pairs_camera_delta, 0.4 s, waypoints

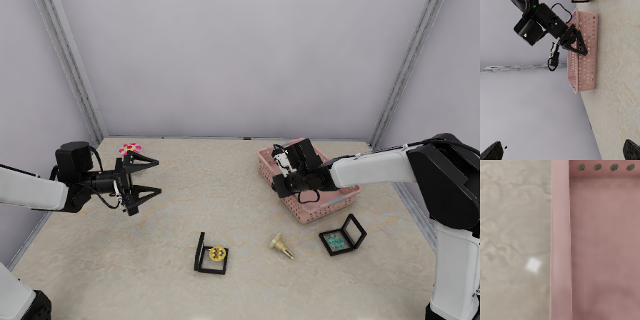R 125 79 836, -31 17 94, 90 -27 34, 40. L -219 46 686, 96 -7 27, -12 78 61, 96. Camera 650, 2 -77 -64

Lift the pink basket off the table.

R: position x=-2 y=-17 z=+3 rotation rx=+2.1 ry=-1.1 rz=+0.9 grip=-1
